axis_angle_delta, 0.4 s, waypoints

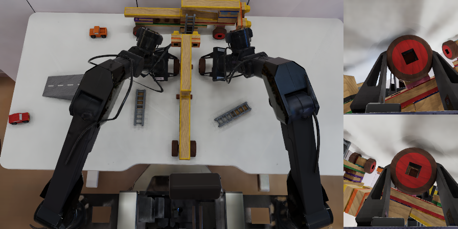R 486 -78 35, 30 64 -71, -93 1 -38, 51. L 485 21 32, 29 -63 -72, 92 -1 38, 51. Camera -1 33 954, 32 0 -95, 0 -100 0

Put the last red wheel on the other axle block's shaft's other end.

right position: -0.1 0.6 -0.2; rotation: 0.47 0.60 0.65 0.8; gripper: 1.0
left position: 0.0 0.0 0.0; rotation: -0.29 -0.92 -0.25 0.1; gripper: 1.0
